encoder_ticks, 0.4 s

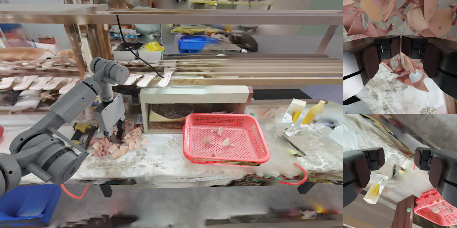R joints 155 -28 81 94 67 -127 -25, 420 -773 220, 37 -2 -93, -50 84 -21, 74. L joints -152 -102 120 -49 -16 105 -101, 696 292 36, 10 5 -99, 93 -36 8, 15. Torso joints 169. Base. Camera 56 3 701, 80 0 -60, 0 -100 1
3817,1730,2967,3121,2809,602,1759,74,317,888,3410,1486,1863,3241,898,15,169,0,0,2048

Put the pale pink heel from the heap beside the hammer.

3817,1730,2967,3121,2809,602,1759,73,308,881,3406,1509,1866,3239,868,15,169,0,0,2048
